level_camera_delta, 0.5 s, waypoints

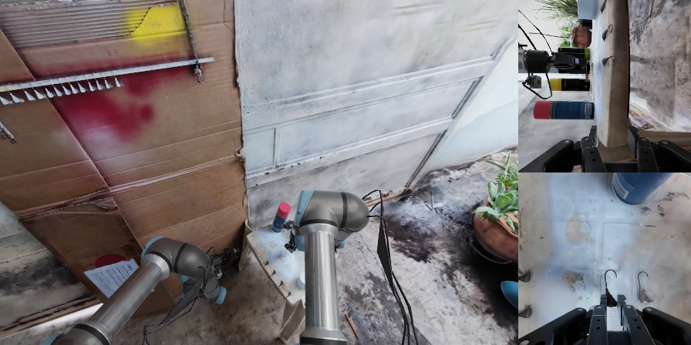R 188 1328 653, -8 99 -9, 81 12 57, 17. L -121 1327 633, 79 34 51, -29 94 -19, 46. Camera 1371, 0 73 68, 100 0 0

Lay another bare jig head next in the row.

R346500494508376507483 L500500500500500500499
